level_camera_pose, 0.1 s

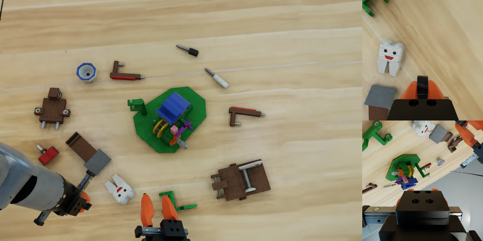R -46 579 33, -25 50 83, -86 -51 5, 31. L -199 668 31, 18 98 -11, -52 0 -85, 13. Camera 756, 0 95 30, 100 0 0
R488645258475550583414449505031 L450667258518598489448500415013

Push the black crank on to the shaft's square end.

R488645258475550583414449505030 L451663259520597490451501413000
